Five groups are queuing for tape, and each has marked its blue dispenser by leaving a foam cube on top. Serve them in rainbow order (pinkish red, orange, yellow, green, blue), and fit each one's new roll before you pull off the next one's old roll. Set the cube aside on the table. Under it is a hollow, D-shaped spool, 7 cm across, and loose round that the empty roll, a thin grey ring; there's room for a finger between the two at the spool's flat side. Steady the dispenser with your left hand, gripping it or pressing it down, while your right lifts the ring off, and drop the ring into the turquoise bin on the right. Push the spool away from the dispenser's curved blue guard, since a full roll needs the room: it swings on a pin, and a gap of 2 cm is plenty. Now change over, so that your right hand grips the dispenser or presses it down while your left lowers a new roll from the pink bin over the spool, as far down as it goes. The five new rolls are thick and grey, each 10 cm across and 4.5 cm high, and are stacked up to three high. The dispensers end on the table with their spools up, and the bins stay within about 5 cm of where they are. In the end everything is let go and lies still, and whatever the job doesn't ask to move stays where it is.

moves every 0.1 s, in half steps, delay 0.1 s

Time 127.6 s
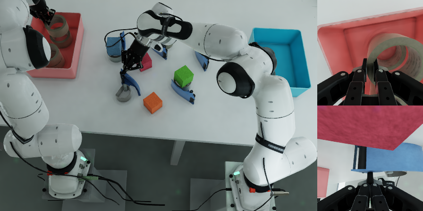C567 R458784409447567448570500429000e570695362 L366770469500600501598501482014e394669356

R494516504 L561400426499512508490
R494516504 L568416411501510510490
R494516504 L574430403501508510490
R494516504 L554446414501504510490
R494516504 L554452412501504510490
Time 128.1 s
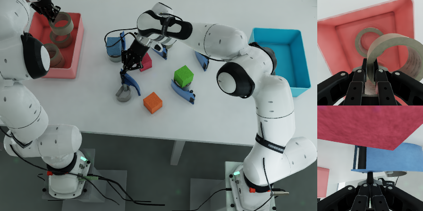C567 R458784409447567448570500429000e570695362 L377759462498600502597502475014e397664346

R494516504 L556456410501504510490
R494516504 L566458405503504510490
R494516504 L553462418503502508490
R494516504 L554462414503502510490
R494516504 L554464412505504510490
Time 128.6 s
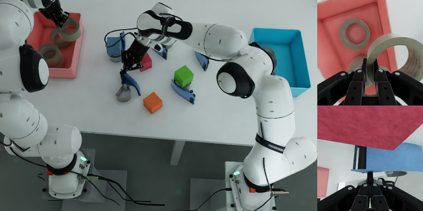C567 R458784409447567448570500429000e570695362 L388756453496600501596504471014e399660335

R494516504 L562466408505504512490
R494516504 L549468421505504510490
R494516504 L551470418507504510490
R494516504 L553472416507504510490
R494516504 L560476410507504512490
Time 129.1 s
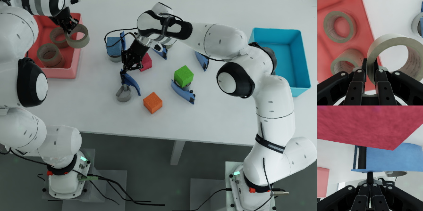C567 R458784409447567448570500429000e570695362 L399754443494600501594506468014e401658326

R494516504 L545476425507502510490
R494516504 L547476423509504509490
R494516504 L547478421509504509490
R494516504 L556480414509504511490
R494516504 L543480427509504509490
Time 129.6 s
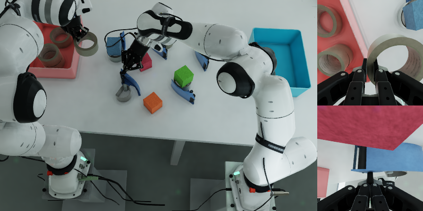C567 R458784409447567448570500429000e570695362 L411754433492600502593508464014e402657317

R494516504 L545482425509504509490
R494516504 L545484423509504509490
R494516504 L553488416509504511490
R494516504 L539486429509502509490
R494516504 L541486427511504509490
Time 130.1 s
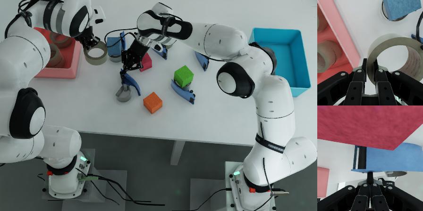C567 R458784409447567448570500429000e570695362 L422756423489599503591511461014e403658309

R494516504 L543488425511504509490
R494516504 L551492418511504509490
R494516504 L539490429511502507490
R494516504 L539492429510502505490
R494516504 L541496427510504505490
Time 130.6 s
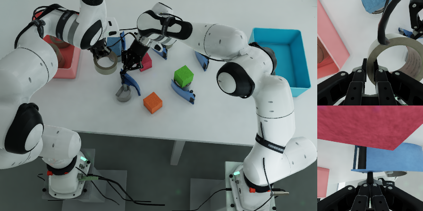C567 R458784409447567448570500429000e570695362 L433757414485599504589515458014e403658303

R494516504 L553500422510504505490
R494516504 L542498433510502503490
R494516504 L544504433510502503490
R494516504 L544510431510502501490
R494516504 L549514427508502501490
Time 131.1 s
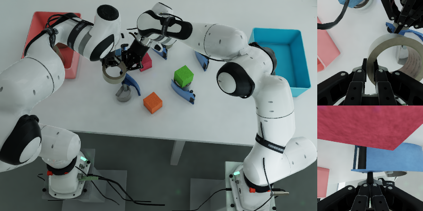C567 R458784409447567448570500429000e570695362 L443761405482598506587519454014e403659299

R494516504 L538508437508502501490
R494516504 L526514446508500501490
R494516504 L517516457510500499490
R494516504 L511520461508500499490
R494516504 L510518465508500499490
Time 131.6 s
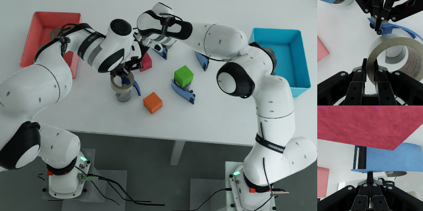C567 R458784409447567448570500429000e570695362 L451767397480598508585521452014e404659298

R494516504 L508512469508498499490
R494516504 L504508476506498498490
R494516504 L501508480506496498490
R494516504 L499510482506496498490
R494516504 L501512484506496498490
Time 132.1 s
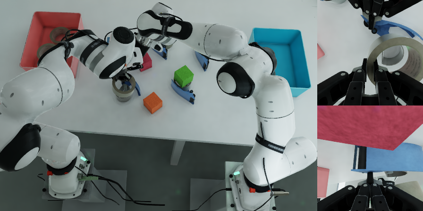C567 R458784409447567448570500429000e570695362 L452771395480598509584522451014e404659298

R494516504 L501512484
R494516504 L501510486
R494516504 L501506486
R494516504 L501502488
R494516504 L501498488
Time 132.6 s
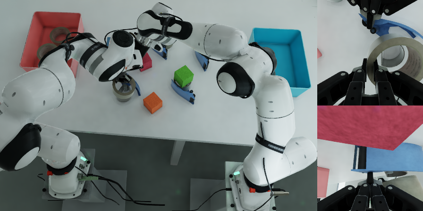C567 R458784409447567448570500429000e570695362 L452774395481598510585522451014e404659298

R494516504 L501496488
R494516504 L501494488
R494516504 L501494488
R494516504 L501494490
R494516504 L497494492
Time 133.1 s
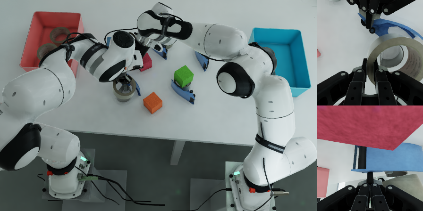C567 R458784409447567448570500429000e570695362 L452774394481598510585522452014e404659298

R494516504 L496492494
R494516504 L492492497
R494516504 L492490499
R494516504 L492492499
R494516504 L494494500
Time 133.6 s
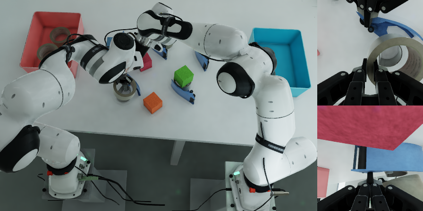C567 R458784409447567448570500429000e570695362 L453774393481598511585522453014e403660297

R494516504 L496496500
R494516504
R494516504
R494516504
R494516504
R494516504 L500510498
R494516504 L500516498496500502490
R494516504 L500520498
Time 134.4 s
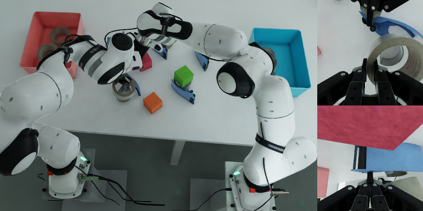C567 R458784409447567448570500429000e570695362 L452773393481597512586522453014e403660295

R494516504 L502524502
R494516504 L504526504
R494516504 L506528506
R494516504 L507528508
R494516504 L507528510
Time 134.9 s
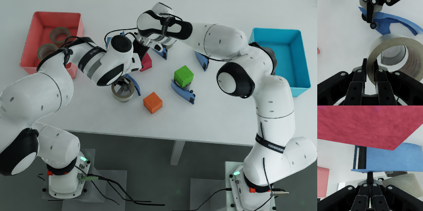C567 R458784409447567448570500429000e570695362 L450775392480597511586522453014e403660295

R494516504 L505524512
R494516504 L503522514
R494516504 L499520514
R494516504 L497518516
R494516504 L497516516
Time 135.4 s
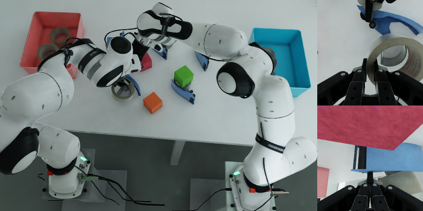C567 R458784409447567448570500429000e570695362 L450777392481598511586522453014e403660296

R494516504 L499516518
R494516504 L499514518
R494516504 L501514518
R494516504 L499518518
R494516504 L499522518498500500490
R494516504 L497524516
R494516504 L495524514498500500490
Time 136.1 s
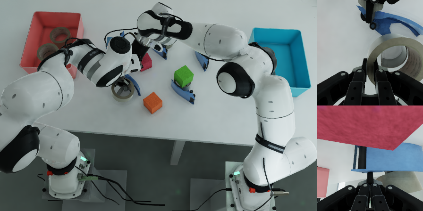C567 R458784409447567448570500429000e570695362 L450778392482598511586521454014e403660297

R494516504 L493524513496500498490
R494516504 L493522513
R494516504 L493520509
R494516504 L497518508
R494516504 L499514508
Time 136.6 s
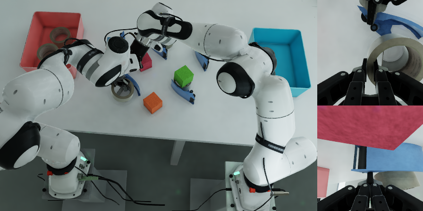C567 R458784409447567448570500428000e570695362 L450780393483598510587520454014e403659299

R494516504 L499510508
R496516504 L499510508
R496516504 L499510508
R496516504 L499508508
R496516504 L499506508
R496516504 L500502506
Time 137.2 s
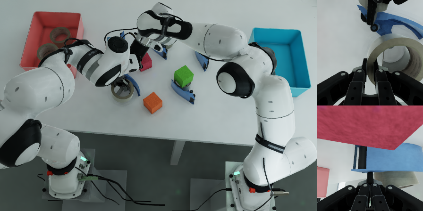C567 R458784409447567448570500428000e569695363 L449781394483598509587519454014e404659300

R496516504 L502498506
R496516504 L502494504
R496516504 L502494504
R496516504 L502496500
R496516504
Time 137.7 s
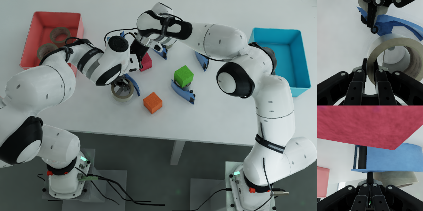C567 R458784409447567448570500428000e569695363 L449782394483598509586519453014e404659301

R496516504
R496516504
R496516504
R496516504
R496516504 L496514500493502488490
R496516504 L494530502487504479490
R496516504 L494546502482506469490
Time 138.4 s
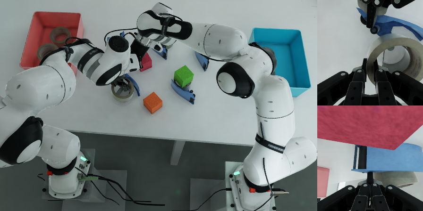C567 R458784409447567448570500428000e569695363 L449782395484598508586518452014e404659302

R496516504 L496558502482504465490
R498516504 L502564498488502473490
R498516504 L510564495493500480490
R498516502 L515546491497500488490
R498516502 L517530489497500490490
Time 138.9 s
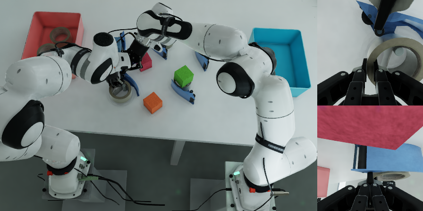C567 R458784409446567448570500428000e569695363 L446791396496600501586504449014e404658309

R498516502 L517514489499500492514
R498516502 L515510489499498492508
R498516502 L515510489497498492509
R498516502 L515510489497498492500
R498516502 L511510489497498492500
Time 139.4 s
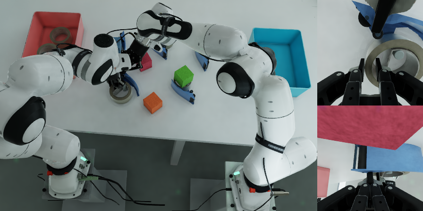C567 R458784409446567448570500428000e569695363 L447792396497600500586503449022e404658311

R498516502 L505508492
R498516502 L504506494
R498516502 L502502496
R498516502
R498516502
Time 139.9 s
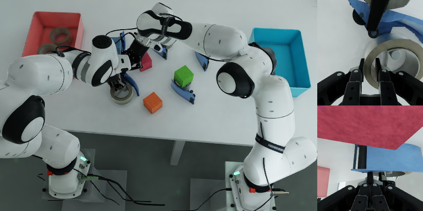C567 R458784409446567448570500428000e569695363 L449793395500600499586500450022e404658311

R498516502
R498516502 L500470500
R498516502 L500442500
R507492512 L502408500502502500500
R515466519 L502378500
R544444533508492493500 L537366508512506495500
R575420545515484491500 L567368514519510489500
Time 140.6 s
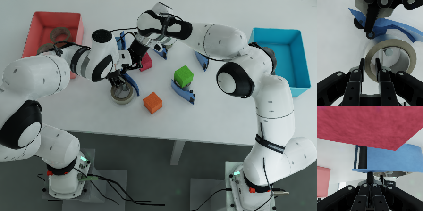C567 R458784410446567449569501428000e570694362 L451785396501600499586498449022e402658308

R595416546519478489515 L581394515519510489496
R605418541521476487515 L581420513517510491500
R607426535521476487513 L577438515516508493500
R584446521517482489500 L553456515512504495500
R584452521515482487514 L557462520512502493495
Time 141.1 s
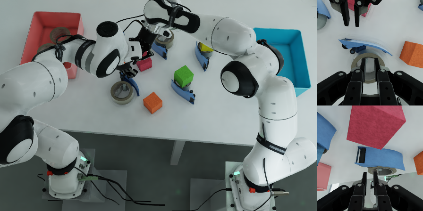C567 R471774419454574451577506436015e573691361 L466769399510599510581498442018e399659301

R590456520517482487514 L566464524514502493495
R602454523519480485513 L580464529513504491495
R587454518515484487500 L568472524510502493500
R591452518515484487515 L572476525510500493500
R598454520517482487515 L578476529510500493500
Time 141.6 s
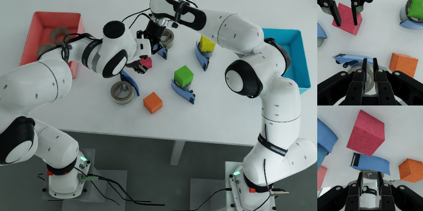C567 R482770424461580455582509444030e576687360 L478763402516597517578498437013e400658302

R608454523519480485514 L588474532511502491500
R593460514513484487500 L572478525510500493500
R595460514513486485514 L574480527510500493491
R601460515515484485514 L578478531512502493491
R611460519519482483513 L588474534514502493492
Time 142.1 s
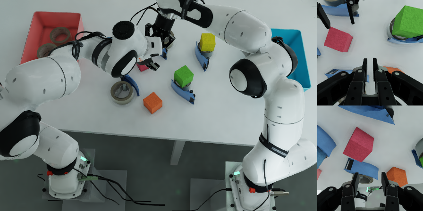C567 R494766430467586460588511453051e579684358 L492759405524595523575497434009e404658307

R595462510515486485500 L570480529512502495500
R599462509515486485515 L572482533512502495500
R605464509517484485515 L575480537514502495500
R617464512519482483514 L585478540516504493490
R601466505513486485500 L568482534512502495496
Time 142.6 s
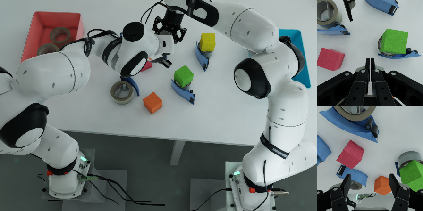C567 R506763436475591466592512463072e581681356 L506756409531591528572497431004e408658313

R603466507515486485515 L564486534512502497496
R609468509517484485515 L563488536512502497500
R617468514519482483514 L567486538514502495500
R623470518521482483500 L548488535510500497500
R624472520523484482500 L526492530506498500500
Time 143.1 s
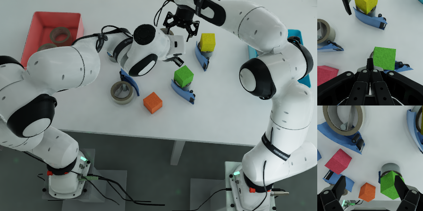C567 R521761441482595473596511474088e585677354 L519754411536587532569499428000e412658320

R624474520523484484500 L510492527
R623480518523482484500 L502490526504496502500
R625484516523482484500 L497488522504496502500
R623488516523482482500 L497490522504496502500
R617502510523484482500 L497492518504496502500
